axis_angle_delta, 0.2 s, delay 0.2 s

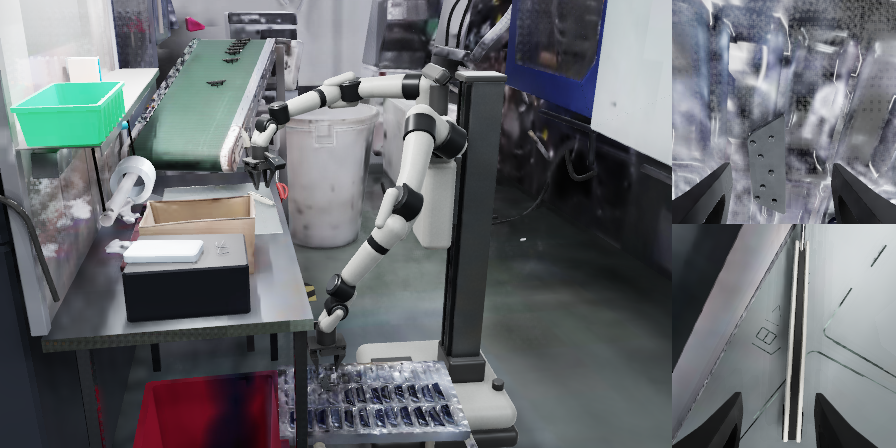R 526 -89 53, -1 0 -100, 82 58 -1, 37. L 357 352 -355, 0 -2 -100, -99 -13 1, 50. Camera 479 1862 628, -9 -93 -34, -100 10 0

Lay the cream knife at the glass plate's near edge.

right position: 0.0 -0.1 0.0; rotation: -0.54 0.84 0.01 0.3; gripper: 3.7
left position: 0.0 0.7 3.2; rotation: 0.50 -0.53 0.68 1.1; gripper: 5.0
